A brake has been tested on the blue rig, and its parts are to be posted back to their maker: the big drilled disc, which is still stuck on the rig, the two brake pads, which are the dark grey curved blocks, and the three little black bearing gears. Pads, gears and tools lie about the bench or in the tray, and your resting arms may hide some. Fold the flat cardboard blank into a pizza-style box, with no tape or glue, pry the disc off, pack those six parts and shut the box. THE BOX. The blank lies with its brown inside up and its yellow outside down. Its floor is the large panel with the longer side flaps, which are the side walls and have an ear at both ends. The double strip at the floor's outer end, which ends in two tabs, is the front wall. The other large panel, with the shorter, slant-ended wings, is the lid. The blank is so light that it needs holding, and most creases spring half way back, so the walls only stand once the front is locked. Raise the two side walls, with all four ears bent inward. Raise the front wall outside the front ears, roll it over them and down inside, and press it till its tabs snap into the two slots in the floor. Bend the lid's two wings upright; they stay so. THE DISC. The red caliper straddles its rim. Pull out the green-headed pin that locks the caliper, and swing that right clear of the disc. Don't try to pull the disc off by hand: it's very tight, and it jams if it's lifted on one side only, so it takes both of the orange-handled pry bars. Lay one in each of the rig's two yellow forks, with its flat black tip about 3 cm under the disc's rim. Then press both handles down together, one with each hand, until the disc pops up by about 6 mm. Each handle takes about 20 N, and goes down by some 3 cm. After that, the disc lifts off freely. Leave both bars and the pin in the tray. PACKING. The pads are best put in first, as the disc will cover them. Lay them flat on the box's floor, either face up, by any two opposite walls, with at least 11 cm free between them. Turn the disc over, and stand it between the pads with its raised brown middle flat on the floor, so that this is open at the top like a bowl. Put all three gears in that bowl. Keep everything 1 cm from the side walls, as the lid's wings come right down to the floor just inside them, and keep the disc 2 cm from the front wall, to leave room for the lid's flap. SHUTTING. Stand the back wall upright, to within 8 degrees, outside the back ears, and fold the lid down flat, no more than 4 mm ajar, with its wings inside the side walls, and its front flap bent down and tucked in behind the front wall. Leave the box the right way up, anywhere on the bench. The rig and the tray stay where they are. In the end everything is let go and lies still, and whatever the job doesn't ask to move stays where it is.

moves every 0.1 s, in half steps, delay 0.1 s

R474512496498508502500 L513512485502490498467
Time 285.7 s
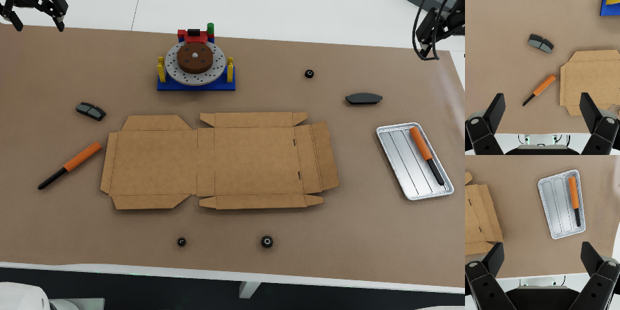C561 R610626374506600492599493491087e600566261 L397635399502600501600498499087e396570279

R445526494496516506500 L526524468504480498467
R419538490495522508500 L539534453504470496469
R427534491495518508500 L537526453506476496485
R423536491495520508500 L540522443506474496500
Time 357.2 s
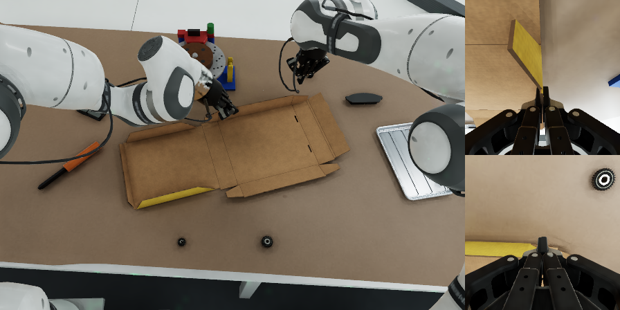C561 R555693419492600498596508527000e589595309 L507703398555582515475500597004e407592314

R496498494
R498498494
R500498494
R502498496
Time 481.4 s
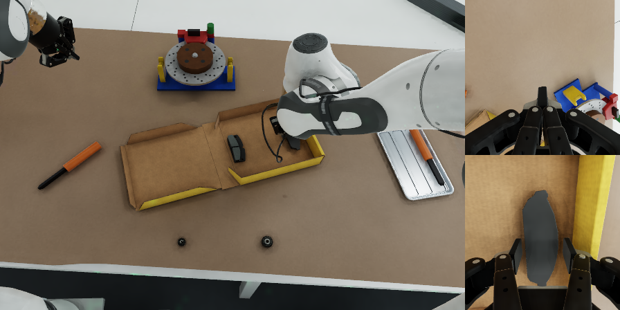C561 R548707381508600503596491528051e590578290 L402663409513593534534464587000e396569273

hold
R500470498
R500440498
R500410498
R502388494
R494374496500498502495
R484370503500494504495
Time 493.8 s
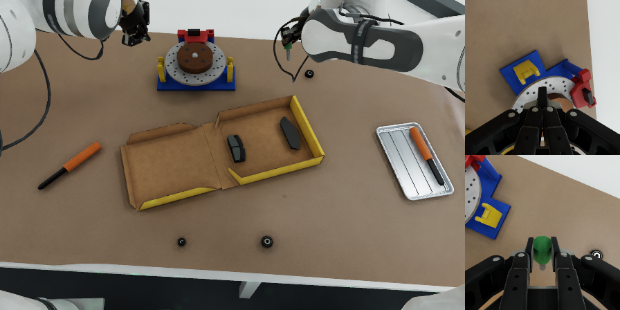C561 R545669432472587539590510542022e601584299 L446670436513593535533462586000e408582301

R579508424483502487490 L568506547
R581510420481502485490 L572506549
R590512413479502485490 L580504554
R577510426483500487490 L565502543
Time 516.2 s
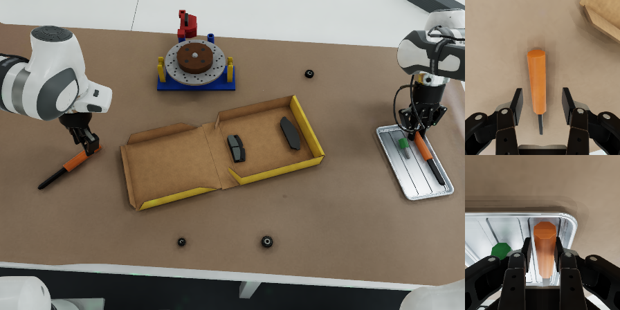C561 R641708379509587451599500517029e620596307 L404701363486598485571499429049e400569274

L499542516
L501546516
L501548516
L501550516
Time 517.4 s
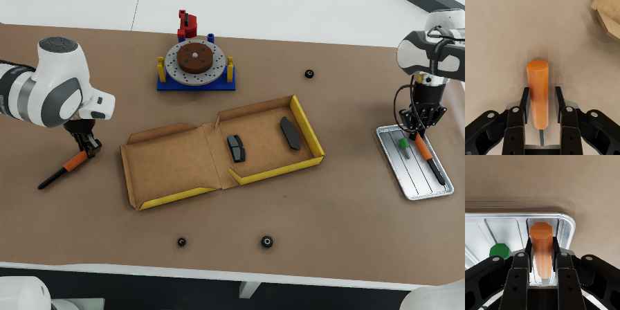C561 R642708379510587451598499518023e620596307 L403708364486598486571500429027e399570279

R498500500500500502477 L503510510500498500478
R498500500500500502477 L503510508498498500478
L502510506498500498478
L502510506
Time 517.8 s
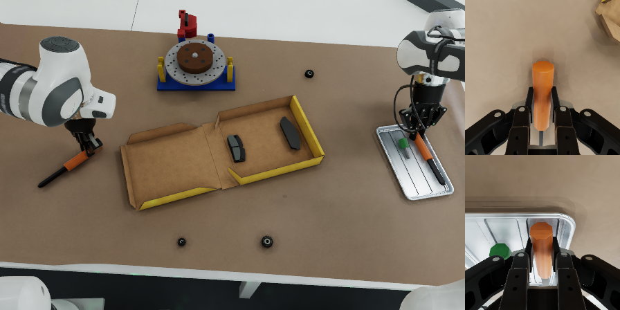C561 R642708379510587451598499518023e620596307 L403708365485598486572501430022e399571280

L502510504
L502510504
L504510504
R498454500 L502464502
R498408500 L502418502
R492366501500502502490 L502374506498496500490
R482332495498506502490 L504336506500492498490
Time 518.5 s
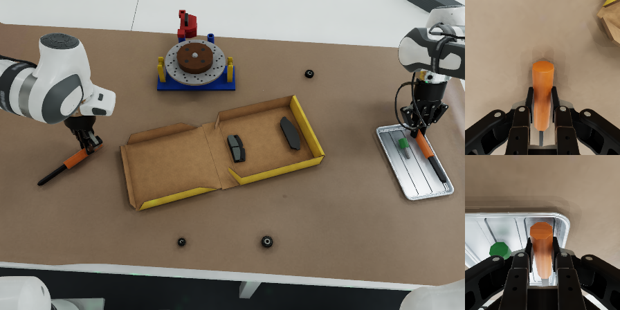C561 R643705381510587452599498517023e620596307 L403705366485598486572501431022e399570279

R477358488 L506358498500494498490
R448378498500516504490 L508372501502482498490
R420400508500528504490 L511392509502468498490
R401426519500538502490 L511414517502458496490
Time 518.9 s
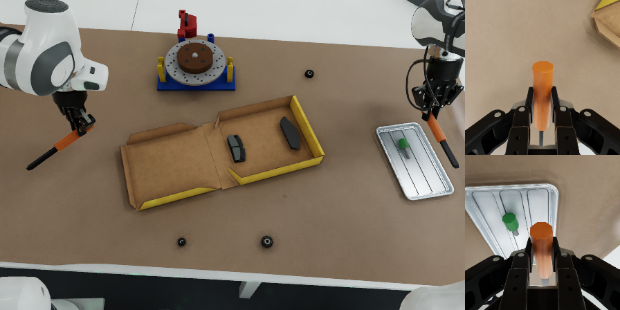C561 R641688384508588453599497512023e618592305 L403688370484598486577503436022e400569273

R392442528500544500490 L514430525502456496490
R406458525498538500490 L514448521502462496490
R408470529498538500490 L516462523500462494490
R408474531498540500490 L518470527500460494490
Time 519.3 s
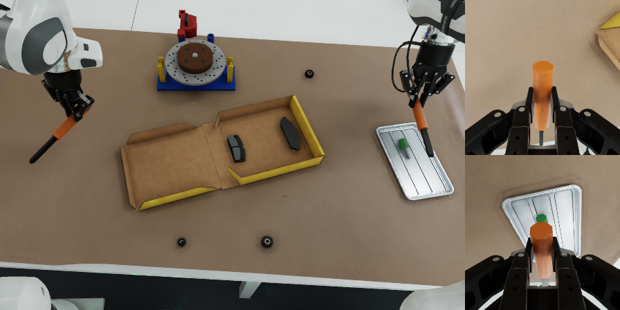C561 R629681389501589455600496494023e616593306 L402679375486598487588507453022e400569272

R416476528498538502490 L516476525498464494490
R412472530498540502490 L516478529498462494490
R408468533500542500490 L516478531498460494490
R416466526498536500490 L516478527498464494490
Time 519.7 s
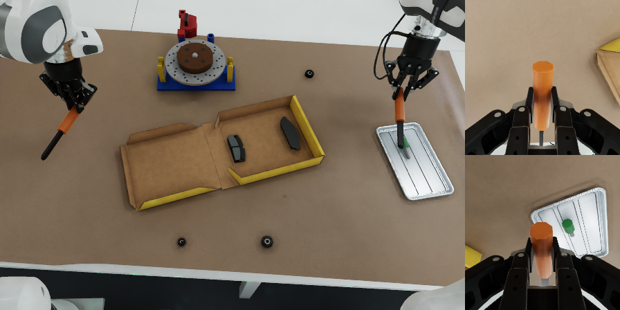C561 R618681395493590457597495475023e614597310 L403678380487598487595508470022e399570276

R412466528498538500490 L516478529498464494490
R408466531500540500490 L516478529500462494490
R416468526500536502490 L516478525497464492490
R414468530500538502490 L516478527499464492490
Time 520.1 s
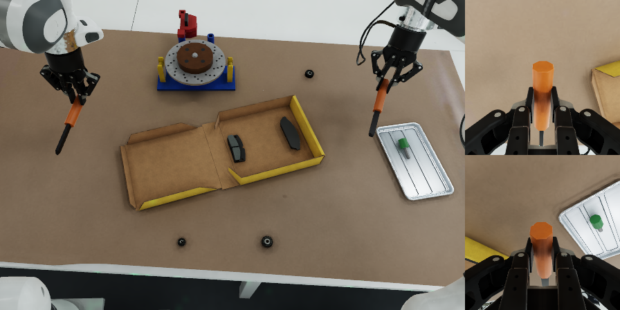C561 R607680401487591460590495457023e612600312 L403677385489599487599509489022e398571281

R408468535502540500490 L516478529499460492490
R418470534502536500490 L516478525498464494490
R412472538502538500490 L518478527498464494490
R409472541504540500490 L518476531500462494490
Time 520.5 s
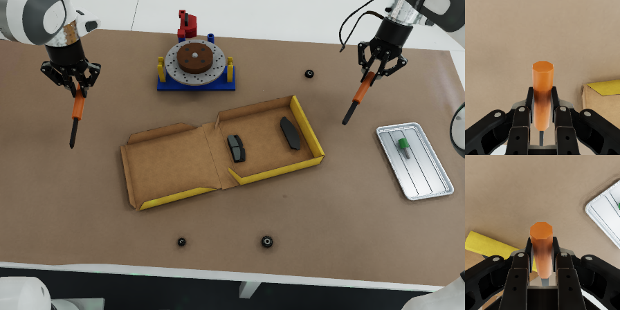C561 R596678406481592464581494441023e609601314 L404677390491599488599510508022e397572285

R416472538504536502490 L518476527500466494490
R412470538504538500490 L518476529500464494490
R409468541504540500490 L518476529500462494490
R416470536502536500490 L520476525497466492490
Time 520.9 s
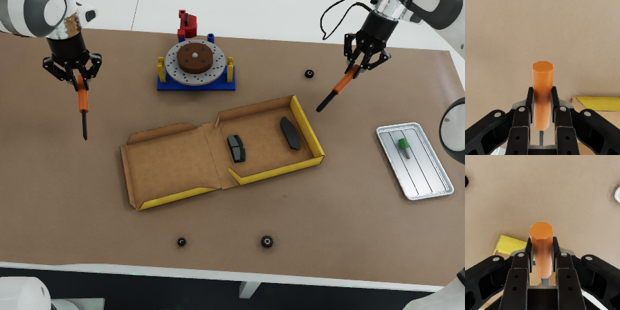C561 R586678413476593471568494427023e606603315 L404677396493599489596510526022e396574289

R412470538502536502490 L520476529497464492490
R409470541504540502490 L522476531499462492490
R418472538504536502490 L522476527500466494490
R414470538504538500490 L522476529500464494490
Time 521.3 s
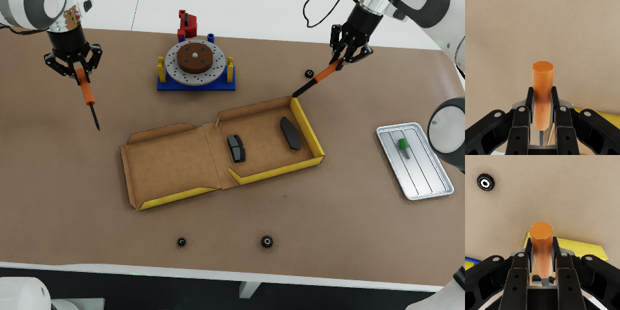C561 R575676419473594477554495416023e603605316 L404676401495599490589509544022e396576293

R409468541504540500490 L522474531500462494490
R416468536504536502490 L522474527500466494490
R410468538504538502490 L520474529500466494490
R409466541504540502490 L520474531500462494490
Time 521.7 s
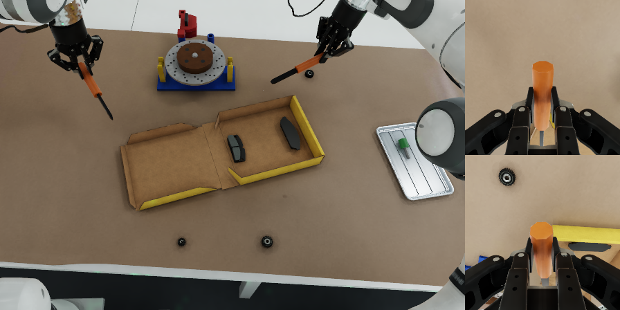C561 R564675425471595485537496407023e599606317 L404676406496600492580508560022e395578296

R418468538504536502490 L520474527499466492490
R413472540504536502490 L520474531499464492490
R407478543504538502490 L520474533499462492490
R416480538504534502490 L522474527499466492490
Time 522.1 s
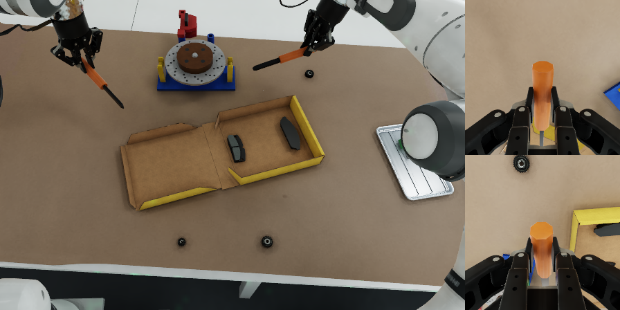C561 R554675431471595492520498402023e594609318 L405676412497600494567507574022e395580300

R424504529504528504490 L522474532500462494490
R432524525502522504490 L525472536500458494490
R449534514502516504490 L523470542502452494490
R460534507500510504490 L523470546502450494490
